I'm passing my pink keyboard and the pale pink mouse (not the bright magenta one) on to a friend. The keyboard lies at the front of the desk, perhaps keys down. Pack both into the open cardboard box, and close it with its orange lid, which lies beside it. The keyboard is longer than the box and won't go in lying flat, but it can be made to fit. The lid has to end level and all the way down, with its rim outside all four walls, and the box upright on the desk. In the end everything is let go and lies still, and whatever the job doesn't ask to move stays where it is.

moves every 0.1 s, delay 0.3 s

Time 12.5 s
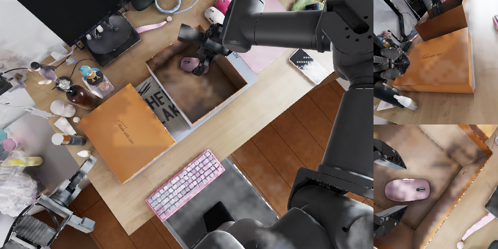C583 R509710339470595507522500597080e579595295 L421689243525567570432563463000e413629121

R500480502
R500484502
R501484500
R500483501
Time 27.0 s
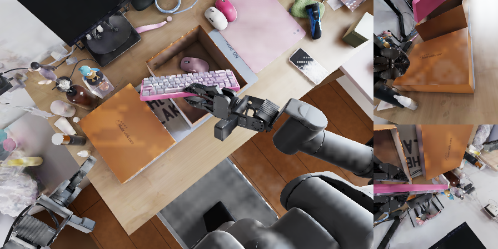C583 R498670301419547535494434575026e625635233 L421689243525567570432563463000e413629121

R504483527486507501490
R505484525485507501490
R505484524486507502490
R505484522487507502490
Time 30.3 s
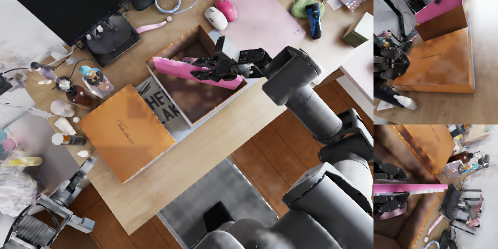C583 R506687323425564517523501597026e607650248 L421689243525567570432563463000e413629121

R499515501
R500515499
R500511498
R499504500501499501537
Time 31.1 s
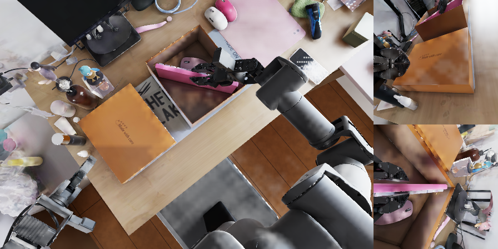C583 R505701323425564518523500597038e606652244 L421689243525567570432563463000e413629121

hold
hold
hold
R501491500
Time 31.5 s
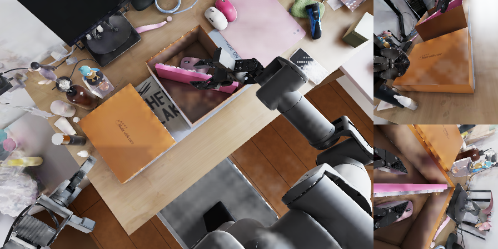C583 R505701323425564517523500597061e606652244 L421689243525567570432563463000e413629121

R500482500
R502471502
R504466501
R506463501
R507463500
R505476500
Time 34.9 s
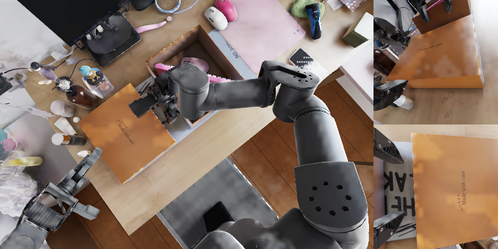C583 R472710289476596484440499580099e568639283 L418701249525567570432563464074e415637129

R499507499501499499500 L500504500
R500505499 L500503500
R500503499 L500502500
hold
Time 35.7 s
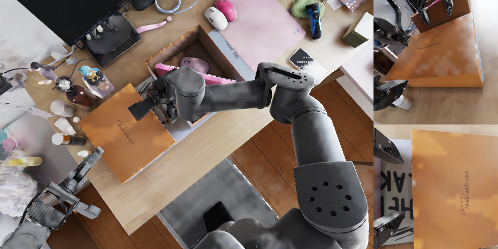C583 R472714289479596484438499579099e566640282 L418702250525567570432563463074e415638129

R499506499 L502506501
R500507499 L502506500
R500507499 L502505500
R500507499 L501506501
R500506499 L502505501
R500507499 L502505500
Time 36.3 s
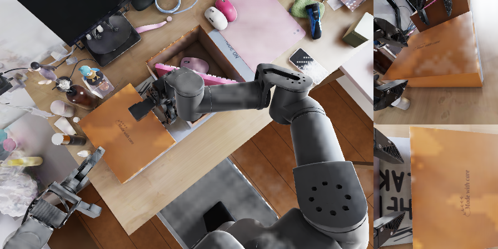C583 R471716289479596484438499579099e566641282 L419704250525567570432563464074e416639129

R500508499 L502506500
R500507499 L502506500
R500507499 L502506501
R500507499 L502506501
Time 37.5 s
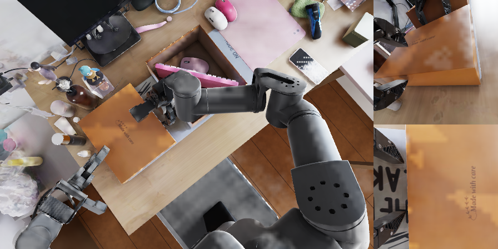C583 R470723289479596484438499579099e564643280 L421710251525567570432563463074e417642131

R501502499
hold
hold
hold
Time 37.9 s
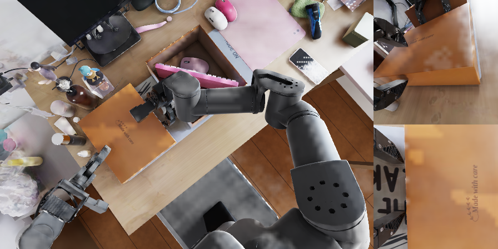C583 R470724289479596484438499579099e563644279 L421712251525567570432563463074e418642131

R498500495 L500500503
R495499491 L501500506
R492498490 L502499506
R492499492 L502499504
R491498492 L504497504
R490497491 L506497504
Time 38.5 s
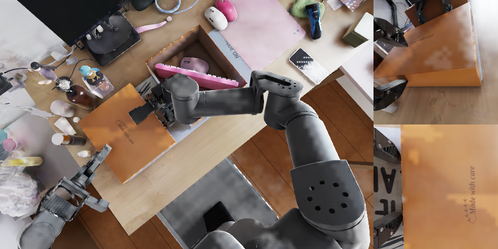C583 R469724287479597485439499579099e563644279 L422712252525567570432563463074e418643132

R490493490 L508493505
R489489489 L510489505
R489481490 L511480505
R488475490499497501500 L511472506502502498500
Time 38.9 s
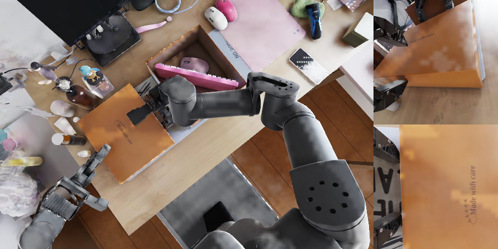C583 R468725287480597486440499580100e561645278 L420713252523568569431562462076e418643133

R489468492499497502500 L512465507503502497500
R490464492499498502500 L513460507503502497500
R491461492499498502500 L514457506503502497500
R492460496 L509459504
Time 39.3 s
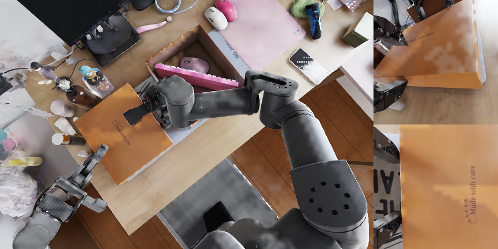C583 R467719286481597485440500580100e560643279 L420708252521570569431560460078e417641132

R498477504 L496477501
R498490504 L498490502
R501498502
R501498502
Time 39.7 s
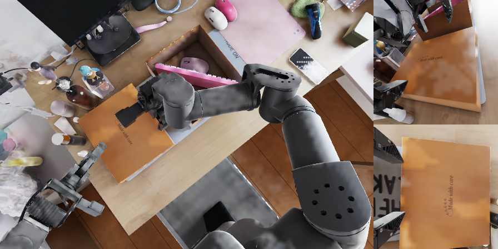C583 R465706283480597483438501579100e558640282 L424693254525567570433564463076e415638131

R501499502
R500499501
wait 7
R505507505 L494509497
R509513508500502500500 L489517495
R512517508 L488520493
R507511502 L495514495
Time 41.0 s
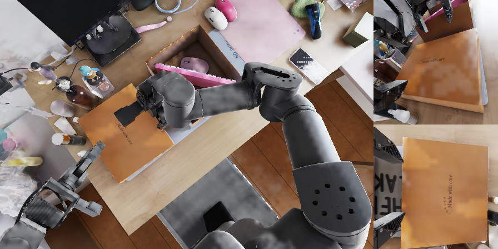C583 R465705284480597484438500578100e559639283 L423692254525567570432564464076e414638131

R506509502 L497512496499501500500
R506509503500501500500 L496512496
R507510504 L495510497
R506508502499502500500 L496508498
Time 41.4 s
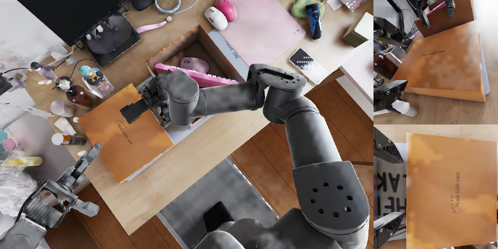C583 R468709286479597485439500579100e562640282 L419698252525567570432563464076e415638131

R505507502 L497508498
R505508502 L498508498
R505508502 L497508498
R505507502 L498508498
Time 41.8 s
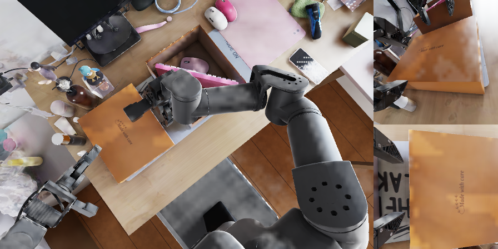C583 R469712287479597485441500581100e564641281 L417700251525567570432563464076e415638131

R503504501 L499506499
R502502500 L501503499
L501502500
hold
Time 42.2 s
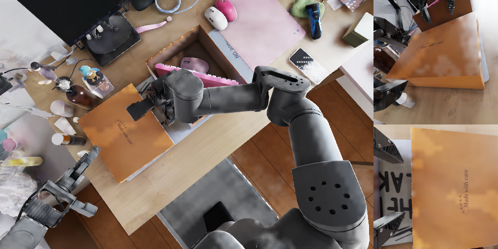C583 R471714288479597485441500581100e565642281 L416703251525567570432563464076e415638131

L501502500
L501502500
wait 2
R499504500 L501503500
R499506500 L502505501
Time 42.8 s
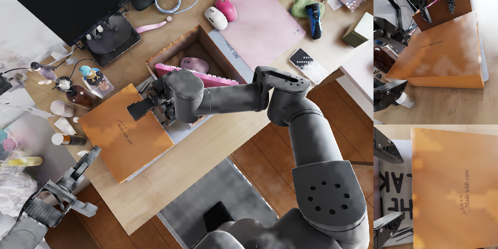C583 R471714288479597485441500581100e565642281 L416703251525567570432563464076e415639131

R499506498 L502505501
R498506498 L502506500
R498507498 L502507500
R499505498 L503506500
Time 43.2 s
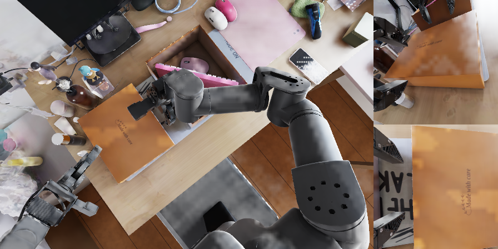C583 R471715289479597485441500581100e565642280 L416704251525567570431563464076e415639131

R499506498 L503506500
R498507498 L502507501
R499506498 L502506500
R498506498 L503505500
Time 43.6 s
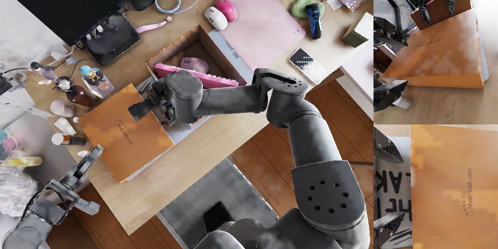C583 R471718288479597485441500581100e565643279 L417706252525567570431563464076e416640132

R498507498 L502506501
R499506498 L503506500
R499506498 L502506500
R498507498 L502507501
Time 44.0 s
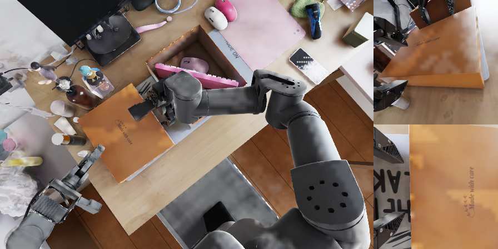C583 R470720288479596485442500581100e564644279 L418708252525567570431563464076e416641133

R499506497 L503506500
R499506497 L503506500
R499507498 L503507501
R499506498 L503506500
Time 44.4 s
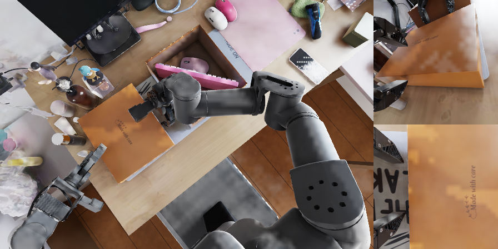C583 R470722288479596485442500581100e564645278 L418710253525567570431563464076e417642133

R499504498 L501503499
R499502498 L500502499
R499501498
hold
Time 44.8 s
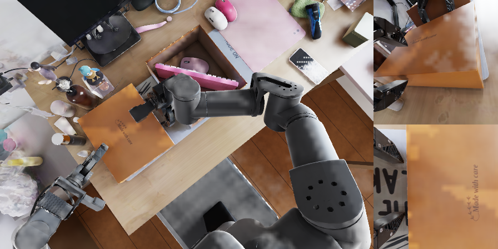C583 R470724288479596485442500581100e563646278 L419712253525567570431563464076e417643134

hold
hold
hold
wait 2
R497500496 L502500501
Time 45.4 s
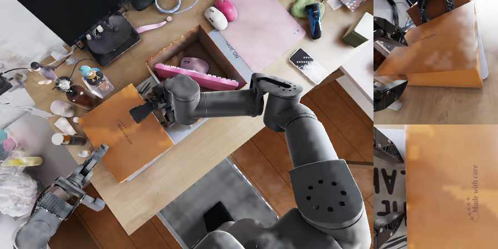C583 R470724287479596484441500581100e563646277 L419712253525567570432563464076e417643134

R495500491 L504500501
R493499490 L505500502
R492499492 L505499502
R491499493 L505498503
R490498491 L507497504
R489494491 L509494504
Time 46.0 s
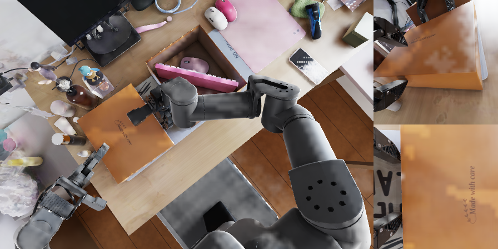C583 R468725286479597485442500581100e562647277 L420712253524568570431563463076e418643134

R489491490 L511491504
R489487491 L512487505501502498500
R489485491 L513483505502503497500
R489488492 L513485505502503497500
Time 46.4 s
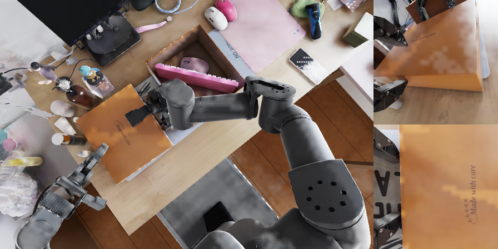C583 R467725285480597486443500582101e560647276 L418713253522569569431561462077e418643134

R490492492 L514489505502502497500
R492494492 L515492505502502497500
R491494492 L515492505502502496500
R491494492 L515493504502502496500
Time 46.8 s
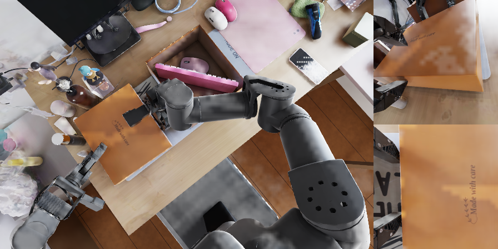C583 R467722285480597486443501582101e559646277 L418710253522569569430560461078e417642134

R491494492 L515493504502502496500
R492494492 L515493504502502497500
R492494492 L515493504502502497500
R492494492 L515493505502503496500
R492495492 L515493505502503496500
R492495492 L515493505503502497500
R492495492 L515493505503502497500
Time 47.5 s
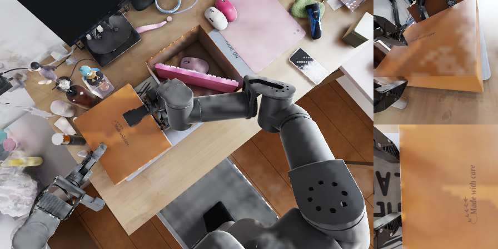C583 R467722285480597486443500582101e559646277 L418710253522570569430560461078e417642134

R492495492 L515493505502502497500
R492495492 L515492505502503497500
R492495492 L515492505502503496500
R492495492 L515493505502503496500
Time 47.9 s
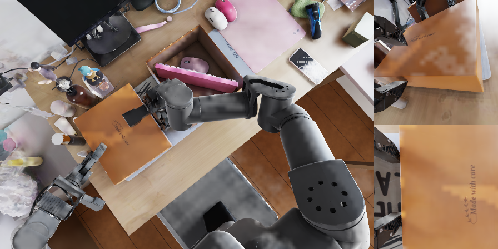C583 R467722285480597486443500582101e559646277 L418710253522569569430560461078e417642133

R492495492 L515493505502502497500
R492495492 L515493505502502497500
R492495492 L515493505502502497500
R492495492 L515493505502502496500
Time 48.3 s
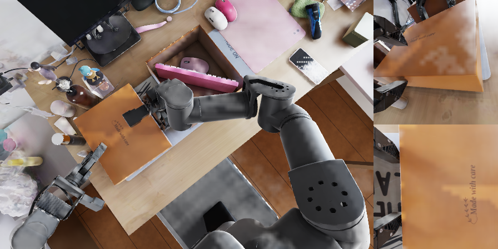C583 R467722285480597486443500582101e559646277 L418710253522569569430560462078e417642134

R492495492 L515493505502502496500
R493483492 L516481505502502496500
R494470492 L518468505502502497500
R494458495500498502500 L518456507503503497500
R494454495500498502500 L519451507503503497500
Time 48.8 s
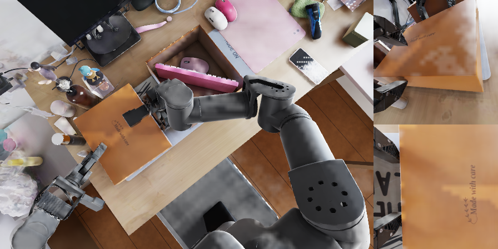C583 R467721284481597486443501582101e559646277 L418710253522569568431560461078e417642133

R494450497500498503500 L518447507503503497500
R495448497500498503500 L520445507503504497500
R497447500500497503500 L522444510503504497500
R499447502500497503500 L525445511503503497507
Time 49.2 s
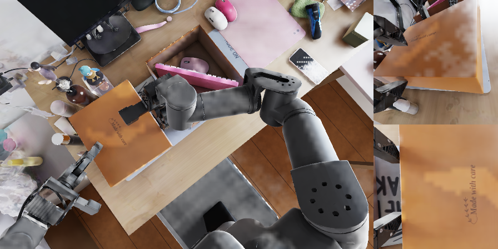C583 R468707284481597485444502583101e560641281 L419696253521570568431560460078e415639132

R508460508500497503500 L533457517503503497500
R514473513500497503500 L540468523503504497500
R518482512 L542476523502504497500
R519490512498498501500e524486505 L544482523502504497500
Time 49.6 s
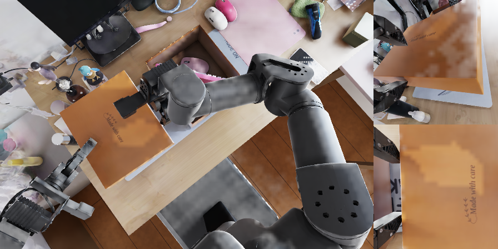C583 R471688288479597485443500582101e564633287 L422676257520570569431560459079e412636135

R521495514498498501500e528486503 L547488525502504497500
R523496516499497501500 L548490526502504496500
R522497516498497502500 L548490525502504496500
R523499515498497502500 L548491525501504497500
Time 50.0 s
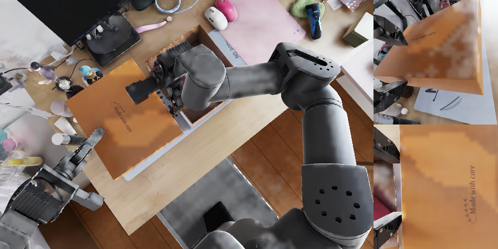C583 R480684295479597484444501583101e572628288 L431673264519571568431559458079e412639142

R522499514498498502500 L548490525501505497500
R522499514498498502500 L547490525502505497500
R521499515498497502500 L547491525502504497500
R521499514497497501500 L547492524501503497500
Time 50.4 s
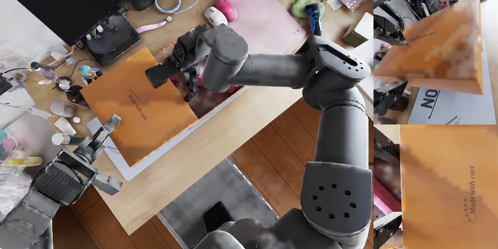C583 R493684306479596484443501582101e585623287 L444672275519572567431558457079e417645155

R521499513497498501500 L546492524501504497500
R521499513497498502500 L546492525501504497500
R520499513498497502500 L546492524501504498500
R520499513498497502500 L546492524501504498500
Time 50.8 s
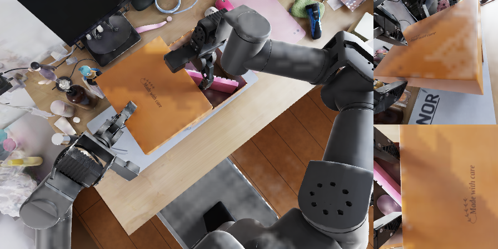C583 R503684315479596482442502582101e592620286 L454672284519572567431558457079e421648165

R519499513497497503500 L545492524501503497500
R519499513497498503500 L544491524501503497500
R518499512497498502500 L544491524501503498500
R518499513497497502500 L544491524501503498500
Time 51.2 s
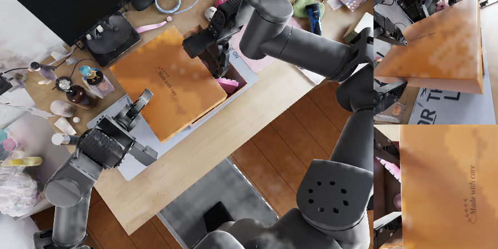C583 R515685324479596482442503581101e598616284 L466672293519573565431557456079e427650177

R515498511497497503500 L541492521501503498500e508488527
R506498503497498503500 L531492514501503498500e499486518
R502498501497498503500 L528491511502504498500
R502498502497497503500 L528492512502504498500
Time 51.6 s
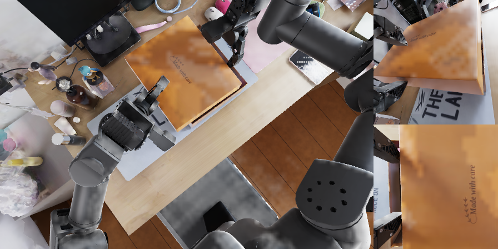C583 R526685334479596481442504581101e601613283 L477671303518574565431557455079e434649188

R501498502498497503500 L527492512501503498500
R497497500498497503500 L523491510501502498500e500488514
R495497498498497503500 L521491508502502498500e496486511
R492497497498497503500 L519492507502503499500
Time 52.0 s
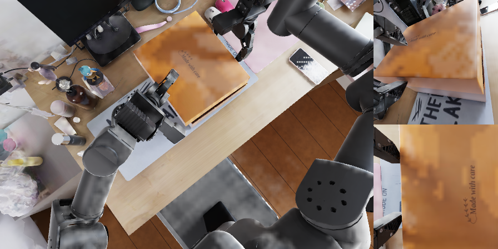C583 R533686338479595479442505581101e601613283 L484671307519574564431556455079e435645193

R491497496498497503500 L518493505502503498500
R492497496499497503500 L518492506502503498500
R492497497499497503500 L519492506502503498500e499489509
R493497497498497503500 L519491506502503498500e497487510
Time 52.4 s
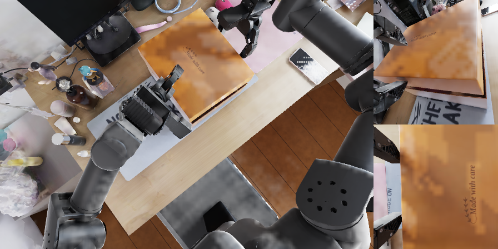C583 R536686341479595478442506581101e601613283 L487671310518575564431556454079e434641198

R489497494498497503500 L516491503502503498500
R486497493499497504500 L513492502501502498500
R486497492499497503500 L513492501501502498500
R487497492498497503500 L514492500502503498500
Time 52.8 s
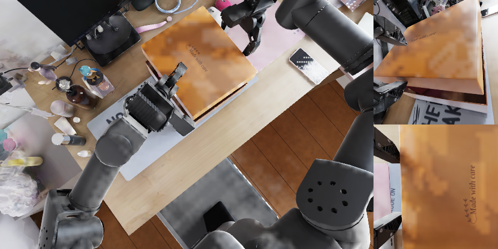C583 R538686342479595478442506581101e601613284 L489671312519575564431556455079e434639199

R487497492498497503500 L514492500502503497500
R487497492499497503500 L514492501502503497500
R486497492499497503500 L513492501502503498500
R486497492499496503500 L513492500502503498500
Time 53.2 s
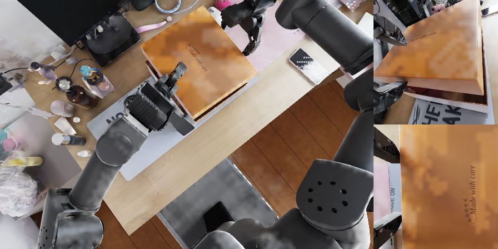C583 R538686342479595478442506581101e601613284 L489671312518575564431556454079e434639200

R487497492498496503500 L514492500502503498500
R486497492498497503500 L513492501502503498500
R486498491499497503500 L513492501502503497500
R486498491499497503500 L513491501502502497500
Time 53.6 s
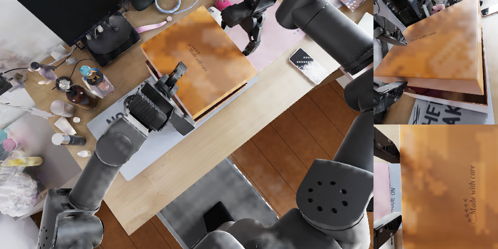C583 R538686343479595478442505581101e601613284 L489671312518575564431556454079e434639200

R487497491498497503500 L513491501502503497500
R487497491498497503500 L514491500502503498500
R487497492498497503500 L513491501502503498500
R486497492499497503500 L513491501502502498500
